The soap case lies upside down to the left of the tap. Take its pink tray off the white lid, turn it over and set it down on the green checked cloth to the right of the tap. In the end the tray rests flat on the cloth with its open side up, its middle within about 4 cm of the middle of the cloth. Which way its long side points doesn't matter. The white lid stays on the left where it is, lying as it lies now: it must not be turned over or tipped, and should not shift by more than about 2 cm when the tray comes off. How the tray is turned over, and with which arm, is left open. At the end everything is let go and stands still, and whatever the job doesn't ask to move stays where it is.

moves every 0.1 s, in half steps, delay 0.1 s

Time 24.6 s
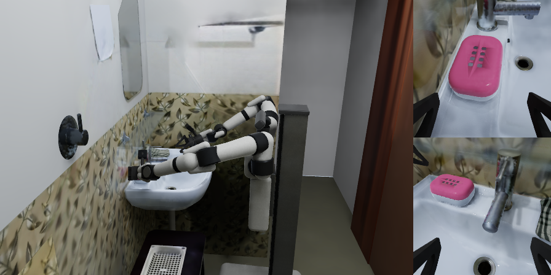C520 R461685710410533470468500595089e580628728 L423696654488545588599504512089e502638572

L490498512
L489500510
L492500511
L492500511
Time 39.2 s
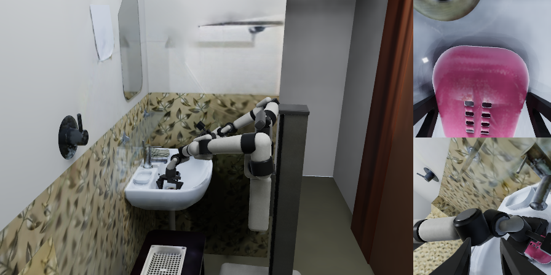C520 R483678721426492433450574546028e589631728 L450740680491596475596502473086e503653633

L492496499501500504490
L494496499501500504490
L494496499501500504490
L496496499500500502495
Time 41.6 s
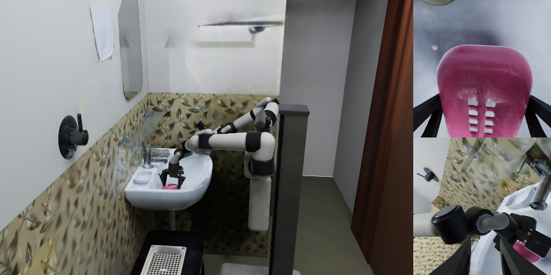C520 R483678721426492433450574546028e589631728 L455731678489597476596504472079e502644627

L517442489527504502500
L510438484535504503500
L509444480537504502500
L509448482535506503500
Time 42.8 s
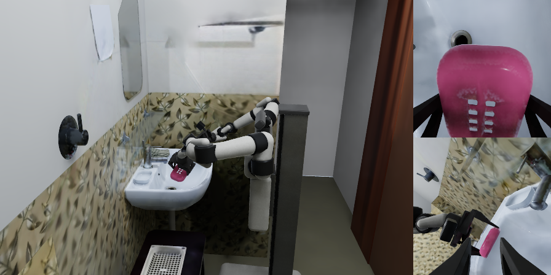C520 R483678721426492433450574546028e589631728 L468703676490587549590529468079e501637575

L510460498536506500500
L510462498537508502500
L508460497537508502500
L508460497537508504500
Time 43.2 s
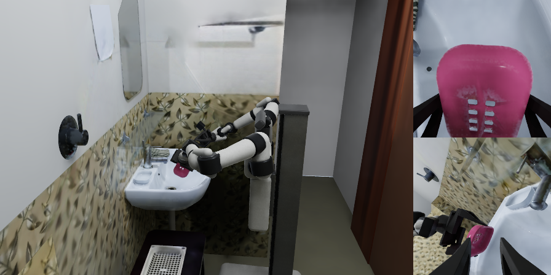C520 R483678721426492433450574546028e589631728 L472695677495570571589535471079e505642562

L506462499537506504500
L508462501537508502500
R499496494 L509462503537508502500
R498496488498500502500 L509462503537508504500
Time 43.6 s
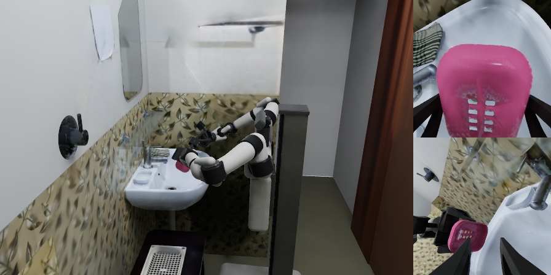C520 R483678721426492433450574546028e589631728 L475687678499548588588542477079e508647555

R499494480 L511466504535508505500
R498494474499504504500 L511466504535508505500
R498490472499504504500 L513464506537508504500
R500488472499504504500 L513464506537508502500
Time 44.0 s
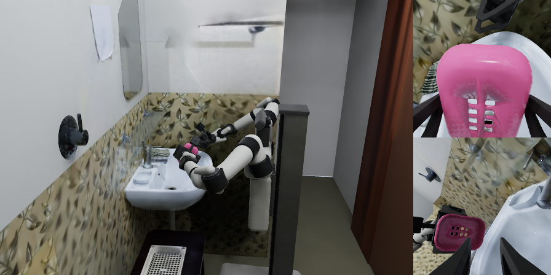C520 R482678716427490433449574544028e590631728 L477679679504523597586548485079e509654552

R497486470501504504500 L511466508537508502500
R499488466499504504500 L508468511537508504500
R499486466499506506500 L510468513537510504500
R499488466499506504500 L510470513533508503500
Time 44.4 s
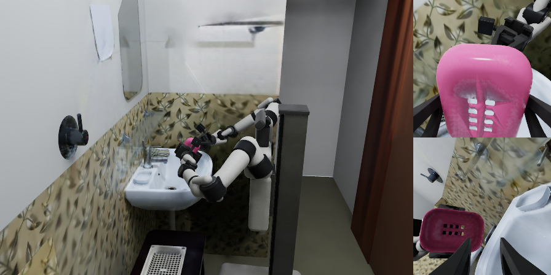C520 R482677709426488434448573544028e592631727 L480672681509496599586551494079e507663552

R497490480 L506482509521506503500
R498490486501502504500 L506484511519506503500
R498490486 L504480512521506505500
R499492480499502504500 L508482513521504505500
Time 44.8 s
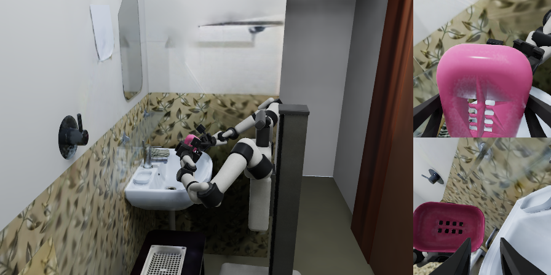C520 R482676704425486435448573545028e593631727 L481667682513479597586552499079e505671556

R498492486 L506486509515504504500
R499496492 L505488507513504504500
R497494492 L503488508511502504500
R499494492500504502500 L506492509511504504500
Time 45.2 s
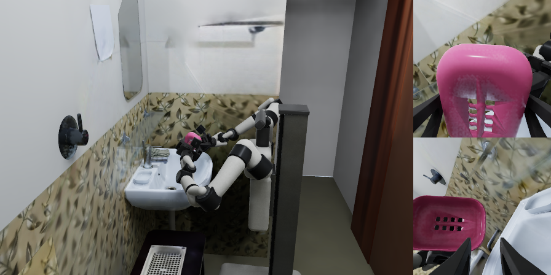C520 R482675701425485435447572544028e593631727 L481664684515469594585552503079e503677559

R499494492 L504490510513504504500
R499494494 L504492510511502504500
R498492500 L507496505505502503500
R500494502 L502498502
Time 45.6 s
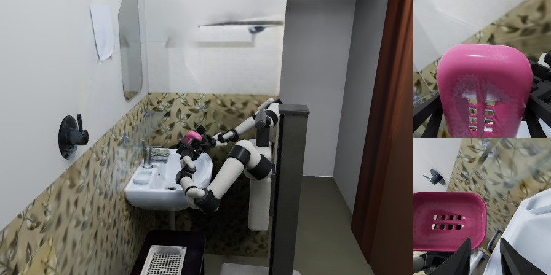C520 R482675699425484436447572544028e593631727 L482663686517462591586551505079e502680562

R501496504
R501496504
R498494502
R498496502
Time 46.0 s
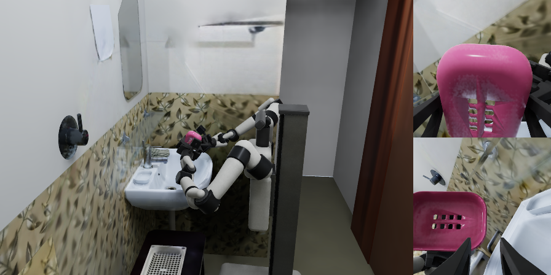C520 R482675699425484436447572545028e594631727 L482663686517462591585552506079e502681562

R500496502
hold
hold
hold
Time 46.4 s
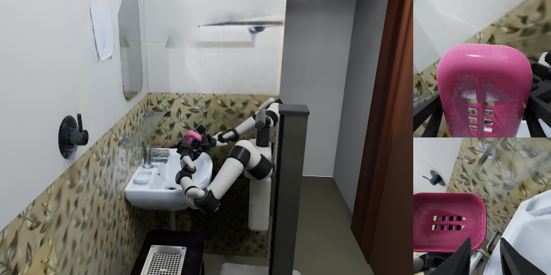C520 R482675699424484437447572545028e594631727 L482663686517462591585552506079e502681562

hold
R491494493
R480490489502502498500
R471488480
R471488472
R474488474
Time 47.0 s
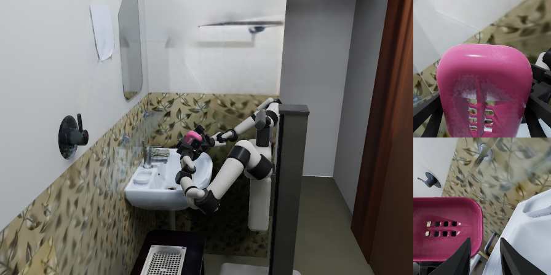C520 R479674698423486438449572547028e592631727 L482663686517462591585553506079e502681562

R479494481
R481494485500498500495
R486496486500498500495
R488496488
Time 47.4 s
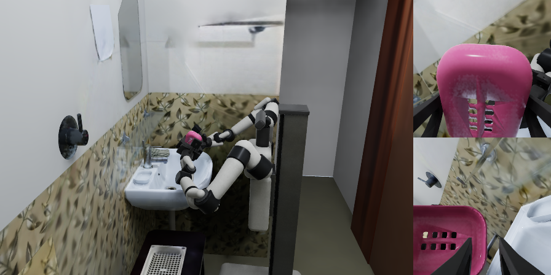C520 R475673695423485438448572547025e588631728 L482663686517462591585553506079e502681562

R486496488 L500496500
R486496488 L500496500
R490498489
R493498491
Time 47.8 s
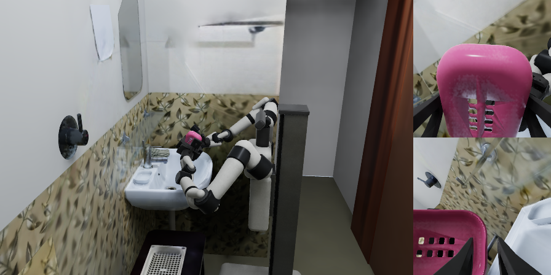C520 R473672693423485437448572547023e586631729 L482663686517462591585553506079e502681562

R493498491
R495498493500500500495
R495498495500500500495
R497498496500500498490
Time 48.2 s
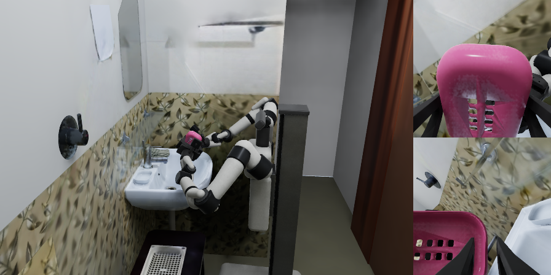C520 R472672693423485438448571547020e586631729 L482663686517462591585553506079e502681562

R497498496500498498491
R497498496498498500492
R499498496498498500495
R500500498500500498495
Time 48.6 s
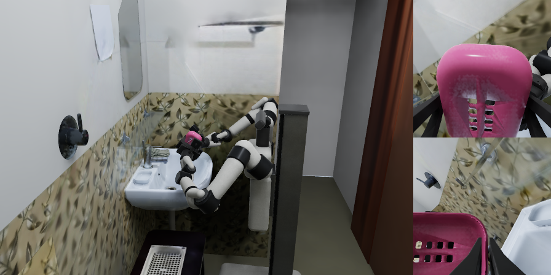C520 R472672692423485438448572547007e585630729 L482663686517462591585553506079e502681562

R500500500500500498495
R500498500500500500495
R500498500500500500495
R500498500500500500505
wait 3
L500498500500500500514
L500498500500500500511
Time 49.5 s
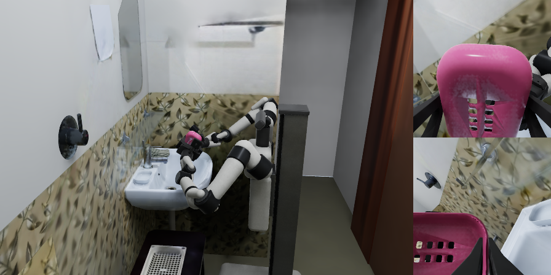C520 R472672692423485438448572547005e585631729 L482663686517462591585553506080e502681562

L500498500500500500508
hold
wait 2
L498502488
L494508475
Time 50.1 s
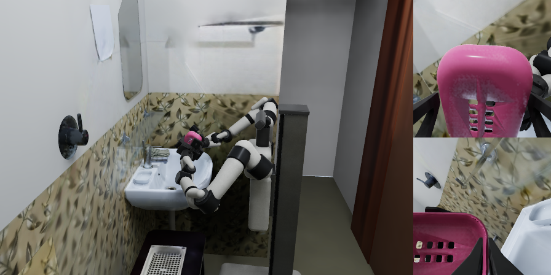C520 R472672692423485438448572547005e585631729 L482663686518462591585553506089e502681562

L486516460
L482520452
R495500521504500497500 L485512468
R488504540508502497500 L488506486
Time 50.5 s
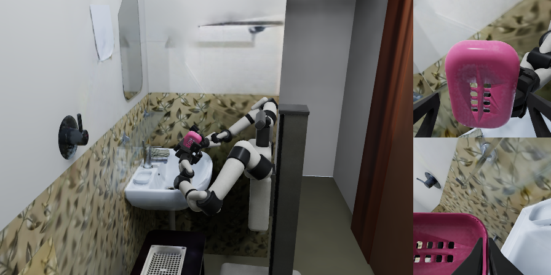C520 R472673692423486437449572547005e585630729 L481665679519463591584554505089e504680558

R482508564515506494500 L493500491
R484514565519506491500 L490498487
R486516563519506489500 L490500485
R485520559524508488500 L484500476
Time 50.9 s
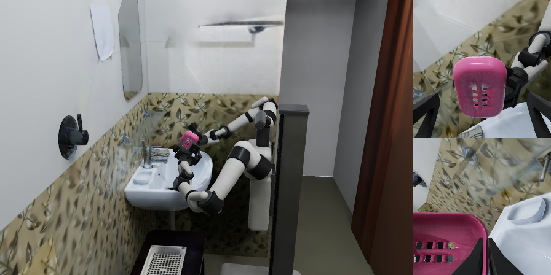C520 R469676704420495440455570555005e584630729 L480666677519462591584554505089e505679557

R485524559530508485500 L483500466
R492514538519506491500 L484500474
R491514534519506491500 L481500469
R488526540528508485500 L477496457
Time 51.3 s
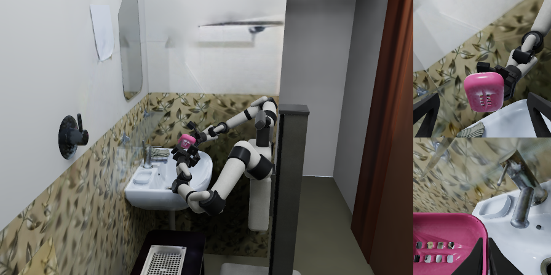C520 R466681715417511445464564567005e583630729 L478666672519462591584554505089e507677554

R481528548534510485500 L469494442
R479524544532510485500 L470496440
R476526540532510483500 L471494442
R471524545532510485500e473500510 L471494444
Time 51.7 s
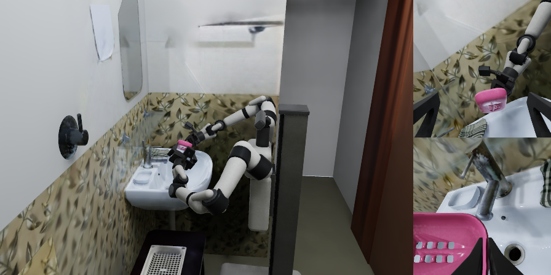C520 R463688724416532456477552582005e580629730 L474664662519462591584554504089e510674549

R465520546532508485500e463502510 L474494453
R466532552529512481500 L478494465
R466542554529512479500 L487496480
R455526548530508483500 L493498491
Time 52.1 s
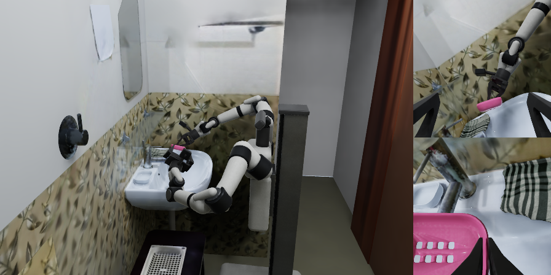C520 R456692734418549472489534593005e573629731 L471664654519463591584554504089e512671546

R466510530521504491500 L493498497
R466510530517504491500 L493498497
R458518543522506486500 L495498497
R456516543522508488500 L495498497
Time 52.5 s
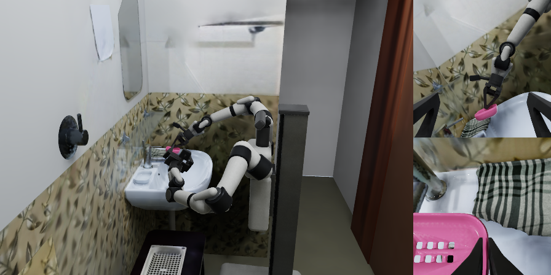C520 R448696743421560484496520598005e563630731 L471664654519463591584554505089e512670546

R455512533519506489500 L495498497
R454516544518506487500 L496498499
R449514549520506489500
R450516542515502492500
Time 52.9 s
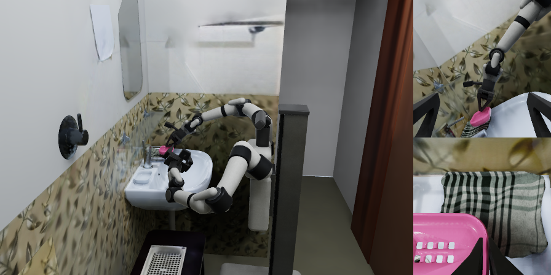C520 R438698752426567497502506600005e551633729 L470664654518462591585553505089e513670546

R453518536507500495500
R462518530503500495500
R469516523
R481510509
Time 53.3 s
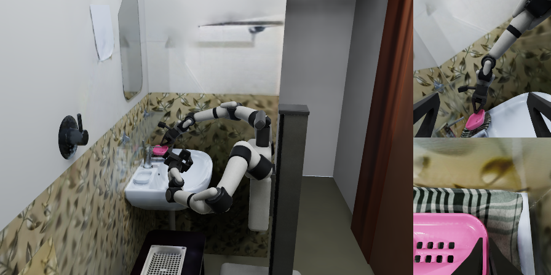C520 R430701761427569503504500600005e539637727 L470664653518462591585553505089e513670546

R487510506
R488512512
R486512512
R489512508
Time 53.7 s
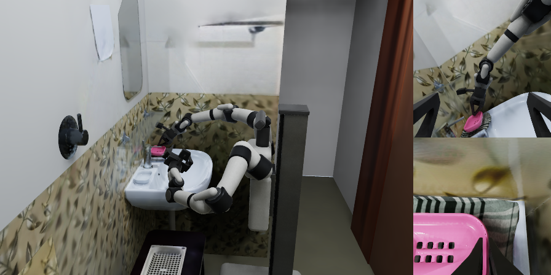C520 R426702763428569503504500600005e535640725 L470664653518462591585553505089e513670546

R494512501
R500512500
R502512502
R502508502
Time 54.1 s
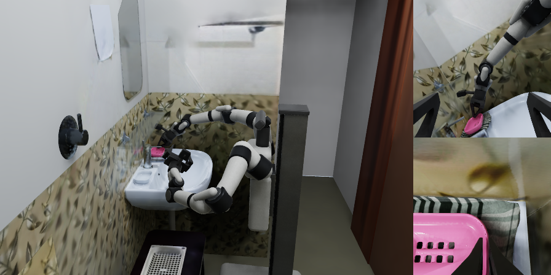C520 R425705763428570502504500600005e532641725 L470664653518462591585553505089e513670546

R500506502
R500506502
R500504502
hold
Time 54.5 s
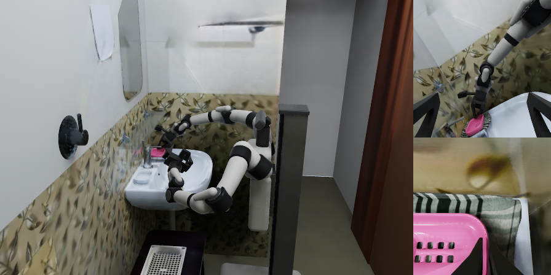C520 R425707763428570502504501600005e532642725 L470664653518462591585553505089e513670546

hold
hold
R500500502502500500514
R500500502502500500514
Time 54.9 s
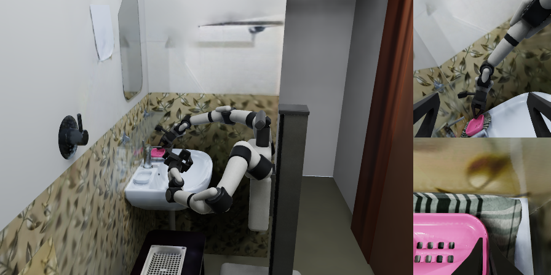C520 R425707763428570502504501600007e532642725 L470664653518462591585553505089e513670546

R500498500502500500510
hold
R498496502
R498496502
R510486498
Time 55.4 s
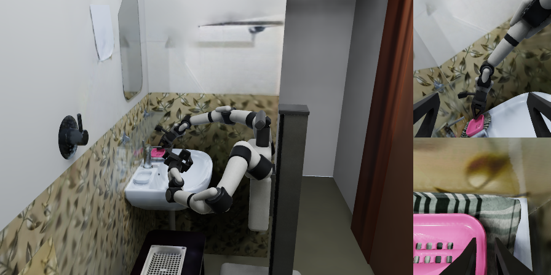C520 R425707764428570502503500600018e533642725 L470664653518462591585553505089e513670546

R522476499
R543452501
R561432513
R570422495498504502540
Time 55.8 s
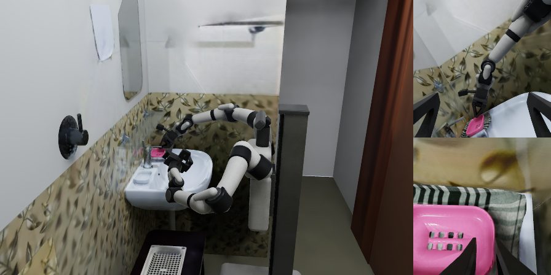C520 R430703761428570502501499600018e538638726 L470664653518462591585553505089e513670546

R577424474498504502540
R556448471498504502540
R532468487500504500538
R521484493500502498527
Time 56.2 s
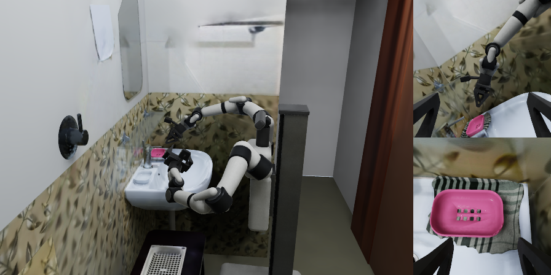C520 R441691756427568502502499600071e553629728 L470664653518462591585553505089e513670546

R520494489498502498511
R515490490
R512488496
R512488496
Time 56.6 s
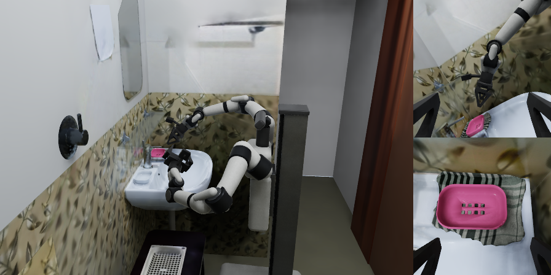C520 R443690753428569503502499600088e556628728 L470664653518462591585553505089e512670546

R514490496
R513492494
R510492498
R508494501
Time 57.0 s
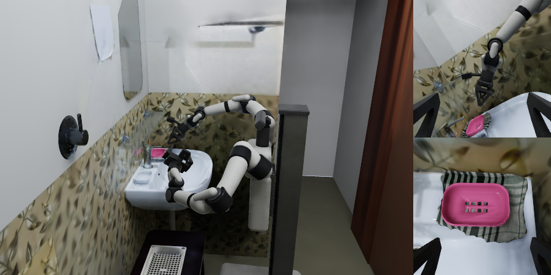C520 R445690752428569503502499600088e557627728 L470664653518462591585553505089e512670546

R507494503
R507496503
R505496503
R505496503
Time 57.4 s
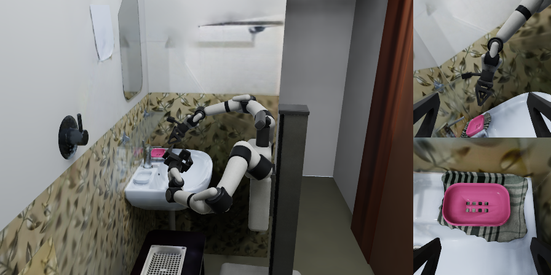C520 R445689752427569503502499600088e558627728 L470664653518462591585553505089e512670546

R505496503
R505496503
hold
hold
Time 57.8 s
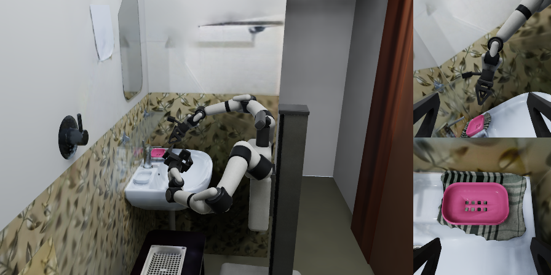C520 R446689752428569503503499600088e558627728 L470664653518462591585553505089e512670546

hold
hold
hold
hold
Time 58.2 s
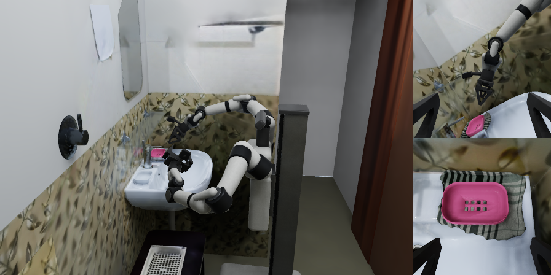C520 R446689752428569503503499600088e558627728 L470664653518462591585553505089e512670546

hold
hold
hold
hold
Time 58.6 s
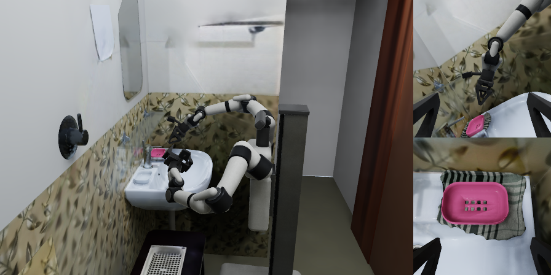C520 R446689752428569503503499600088e558627728 L470664653518462591585553505089e512670546

hold
hold
hold
hold
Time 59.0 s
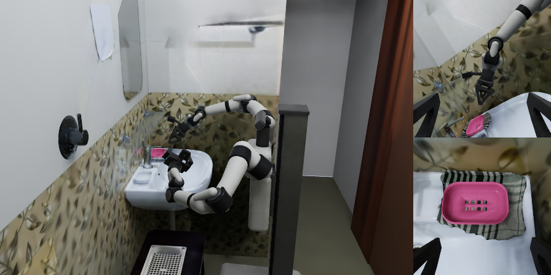C520 R446689752428569503503499600088e558627728 L470664653518462591585553505089e512670546

done
